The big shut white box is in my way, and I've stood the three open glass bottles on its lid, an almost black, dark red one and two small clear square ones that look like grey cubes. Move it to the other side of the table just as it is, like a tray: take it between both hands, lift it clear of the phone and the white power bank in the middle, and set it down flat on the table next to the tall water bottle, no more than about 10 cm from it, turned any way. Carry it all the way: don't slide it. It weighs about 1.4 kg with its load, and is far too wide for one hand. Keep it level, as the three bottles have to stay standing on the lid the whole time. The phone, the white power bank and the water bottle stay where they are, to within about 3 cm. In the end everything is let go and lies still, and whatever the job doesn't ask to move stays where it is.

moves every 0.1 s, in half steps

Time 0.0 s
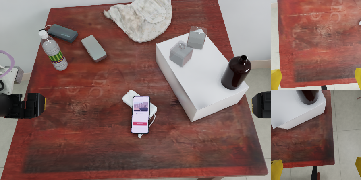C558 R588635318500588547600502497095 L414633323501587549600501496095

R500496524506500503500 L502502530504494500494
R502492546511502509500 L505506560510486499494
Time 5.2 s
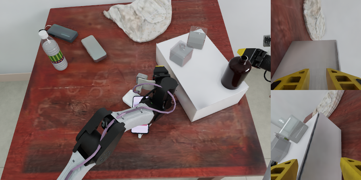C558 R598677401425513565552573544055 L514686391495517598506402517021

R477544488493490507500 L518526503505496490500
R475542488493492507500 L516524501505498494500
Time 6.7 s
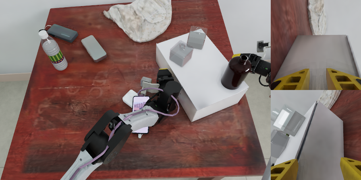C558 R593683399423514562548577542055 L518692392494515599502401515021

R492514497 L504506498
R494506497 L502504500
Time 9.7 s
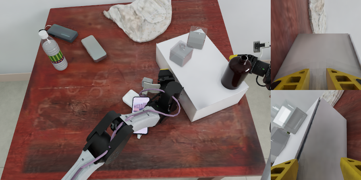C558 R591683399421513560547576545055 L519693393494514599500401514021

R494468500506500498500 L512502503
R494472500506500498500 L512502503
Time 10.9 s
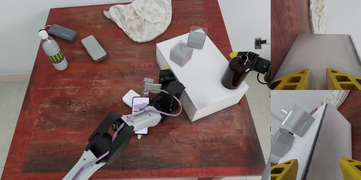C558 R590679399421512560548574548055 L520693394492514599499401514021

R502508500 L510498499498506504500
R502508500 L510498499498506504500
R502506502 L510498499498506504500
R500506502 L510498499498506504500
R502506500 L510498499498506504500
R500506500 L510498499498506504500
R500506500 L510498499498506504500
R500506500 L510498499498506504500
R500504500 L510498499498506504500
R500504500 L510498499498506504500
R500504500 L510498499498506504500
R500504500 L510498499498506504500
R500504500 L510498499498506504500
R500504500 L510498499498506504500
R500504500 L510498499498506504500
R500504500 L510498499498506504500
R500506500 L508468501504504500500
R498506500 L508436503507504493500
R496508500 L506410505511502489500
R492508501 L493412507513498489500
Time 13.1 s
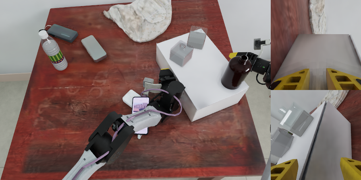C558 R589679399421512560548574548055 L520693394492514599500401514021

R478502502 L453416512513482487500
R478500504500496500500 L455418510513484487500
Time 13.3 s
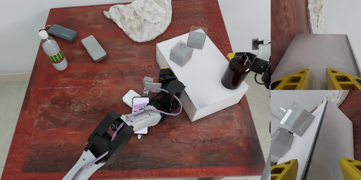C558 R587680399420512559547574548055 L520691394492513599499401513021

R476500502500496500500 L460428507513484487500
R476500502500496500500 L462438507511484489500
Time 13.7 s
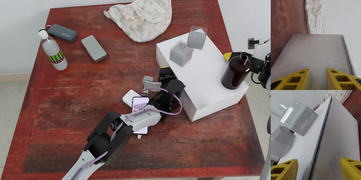C558 R584680400419512557546574549055 L519690394492513599498401513021

R482500501 L510460495504506496500
R486500501500496500500 L517466493504510498500
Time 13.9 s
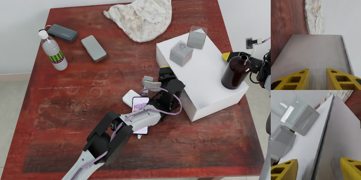C558 R582680400418512557546574550055 L520689394492513599499401513021

R488500501 L514468495504508496500
R488500501 L506466498504504496500
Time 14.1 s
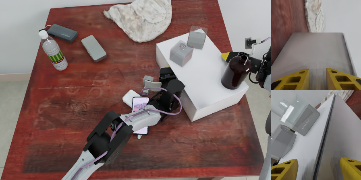C558 R581680400418512556545574550055 L520690394493513599499401513021

R488500501 L504464498504502496500
R490500501 L504464498504502496500
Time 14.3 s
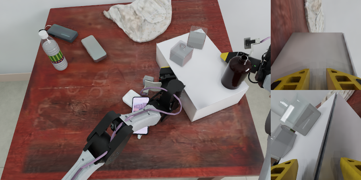C558 R581680400418512556545574550055 L520690394493513599499401513021

R494500500 L504464498504502496500
L504464498504502496500
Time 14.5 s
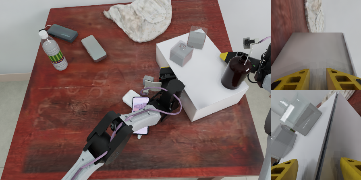C558 R580680400418512556545574550055 L520690393494513599500401513021

L504466498504502496500
L502468500505502494500
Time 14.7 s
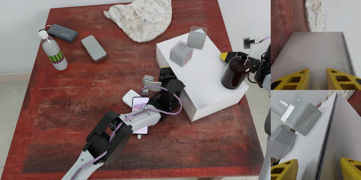C558 R580680400418512556545574550055 L520689393494514599501401514021

R494500500500498500500 L502468500505500494500
R488500501 L502470502507500491500
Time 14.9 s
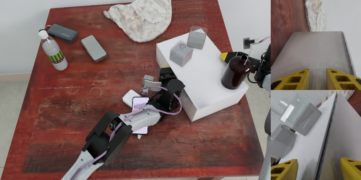C558 R580680400418512556545574550055 L520689393495514599501401515021

R484500501500496500500 L502470502507498491500
R482500501 L502470502507498491500
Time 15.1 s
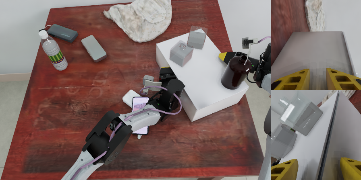C558 R579680400417512555545574550055 L520689393495514599501401515021

R486500501 L502472502507498491500
R490500501500496500500 L502472502507500491500
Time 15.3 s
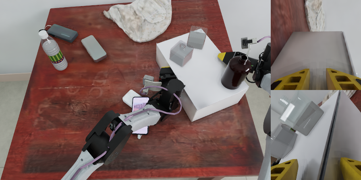C558 R578680400417513555545574550055 L520689393495514599501401514020

R488492499502494502500 L502472502507500491500
R486484497504492502500 L502472502507500491500
R484478495506492502500 L502474502505500494500
R482474495506490502500 L502474502505500494500
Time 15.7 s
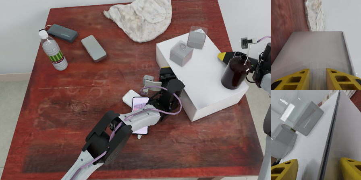C558 R578680400417512555545574550055 L520689393495514599501401514020

R481470493508490501500 L502474502505500494500
R481472493506490502500 L508476499505502494500
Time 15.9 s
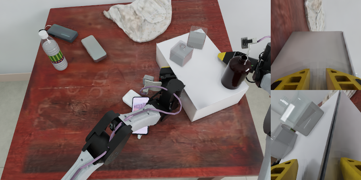C558 R578680400417512555545574550055 L520689393495514599501401514020

R481472493506490502500 L514476499505504494500
R481472493508490501500 L514476497505504494500
R481472493508490501500 L514476497505504494500
R481472493508490501500 L512476497505504494500
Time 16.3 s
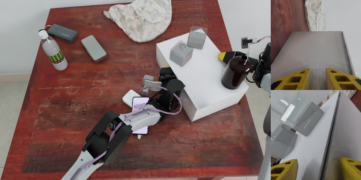C558 R578679400417512555544574550055 L520689393495514599501401514020

R483472493508490501500 L512476497505504494500
R483474493508490501500 L512476497505504494500
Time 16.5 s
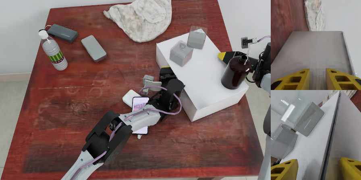C558 R578679400417512555544574551055 L520689393495514599501401514020

R483474493506490502500 L512476497506504496500
R485476493506490500500 L512478499504502496500
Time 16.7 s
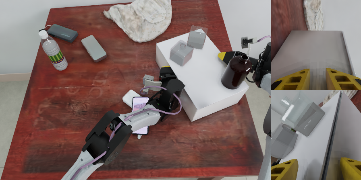C558 R578679400417512554544574551055 L521688393495513599500401513020

R485478493506490500500 L510482497
R486480495504492500500 L510488497
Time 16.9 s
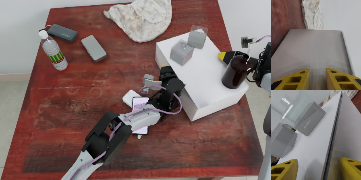C558 R578679400417512554544573552055 L521687393496512599499401512020

R486480495504492502500 L510494499
R488482495504492502500 L508498499
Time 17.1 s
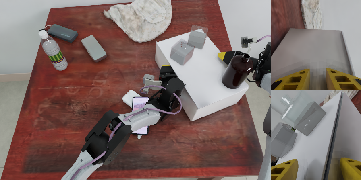C558 R578679400417512554544573552055 L521686393496512599499401512020

R488482495504492502500 L508498499
R488482495504492502500 L508498499
R488482495504492502500 L508498499
R488482495504494502500 L508498499
R460486481500484504500 L521500492500512500500
R435490469497476508500 L535502485500520502500
R427492464495472510500 L539502483500524502500
R410492455493466513500 L550502476498530502500
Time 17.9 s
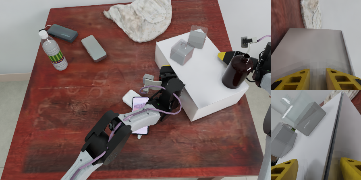C558 R577679400416511554544573552055 L521686393496512599499401512020

R397492448491462513500 L560502473498534502500
R389490445489458515500 L570502470498536502500
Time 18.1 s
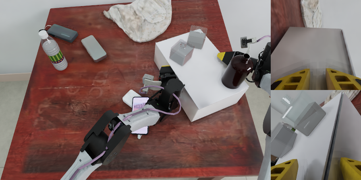C558 R577679400416511554543573553055 L520686392497512599500401512020

R385490441489456515500 L574502470500538500500
R385486441489456515500 L574500470502538496500
